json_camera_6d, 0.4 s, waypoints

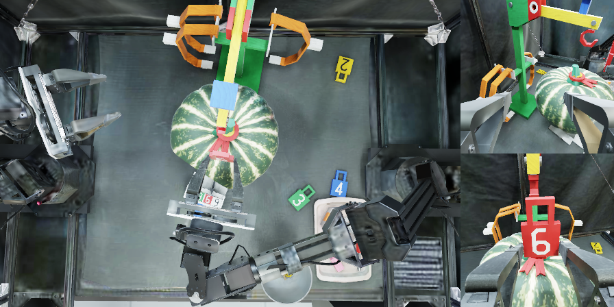R -16 17 545, 17 -98 13, 99 17 -2, 41. L -214 -98 524, 90 -33 28, 36 93 -9, 62. Camera 853, 0 -9 -100
{"right": {"position": [-0.016, 0.017, 0.545], "rotation": [0.007, -0.133, -0.991, 0.986, 0.169, -0.016], "gripper": 0.041}, "left": {"position": [-0.214, -0.098, 0.524], "rotation": [0.234, -0.180, -0.955, 0.364, 0.927, -0.085], "gripper": 0.062}}

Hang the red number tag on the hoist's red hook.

{"right": {"position": [-0.020, -0.002, 0.544], "rotation": [0.013, -0.083, -0.996, 0.983, 0.184, -0.002], "gripper": 0.030}, "left": {"position": [-0.211, -0.102, 0.529], "rotation": [0.247, -0.184, -0.951, 0.369, 0.926, -0.083], "gripper": 0.063}}
